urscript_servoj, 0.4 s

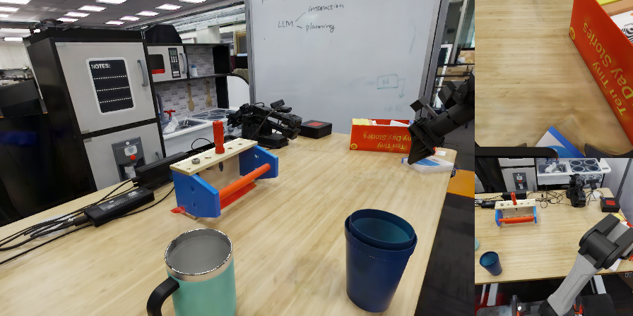R joints -57 126 71 -5 -35 -46, 303 -339 23, 70 -2 -71, -4 -100 0, 71. Camera 238 587 342, 61 -71 -36, -77 -64 -5
servoj([-1.0020, 2.1955, 1.2306, -0.0956, -0.6161, -0.7995])
rq_move(10)

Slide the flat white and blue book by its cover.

servoj([-1.0346, 2.1590, 1.1727, -0.1319, -0.5610, -0.8327])
rq_move(12)
